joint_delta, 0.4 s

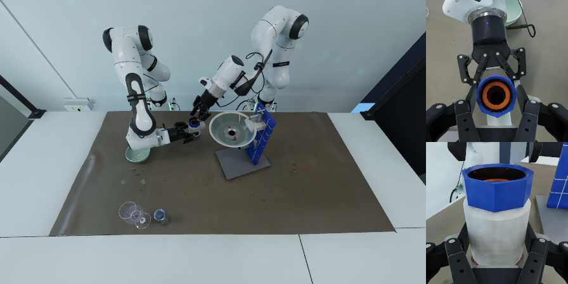R joints -6 17 12 -122 65 89 -141, 421 -109 142, -45 87 -20, 89 46 0, 66. L joints -75 -3 20 -125 -28 157 42, 419 -108 230, 23 -58 -78, -94 -35 -1, 59. Camera 1044 -33 878, -59 3 -81, 2 100 2

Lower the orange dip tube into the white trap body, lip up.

R500500500500500500500460 L503485501504524484479501
